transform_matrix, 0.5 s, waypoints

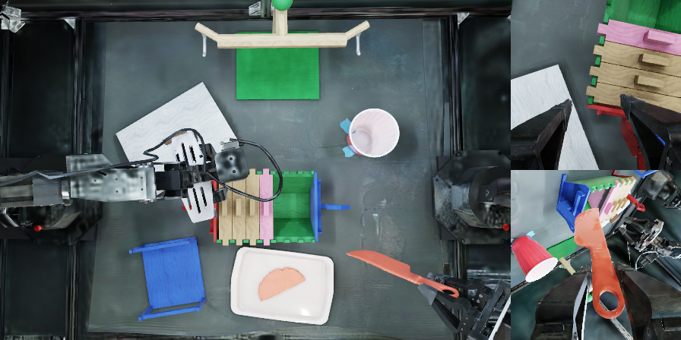R -139 -264 249, 37 73 -57, -36 68 64, 21. L 48 87 145, 10 -40 -91, -97 -24 0, 49. Camera 5 0 900, 7 2 -100, -1 -100 -2
right matrix: -0.855 -0.363 0.370 -0.139 0.030 0.679 0.734 -0.264 -0.518 0.639 -0.570 0.249; gripper: 0.021
left matrix: 0.218 -0.971 0.098 0.048 -0.884 -0.239 -0.402 0.087 0.414 0.001 -0.910 0.145; gripper: 0.049

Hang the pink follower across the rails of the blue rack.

right matrix: -0.855 -0.363 0.371 -0.139 0.030 0.678 0.734 -0.264 -0.518 0.638 -0.569 0.249; gripper: 0.000
left matrix: 0.074 -0.997 0.036 0.004 -0.901 -0.082 -0.426 0.026 0.427 0.000 -0.904 0.153; gripper: 0.050
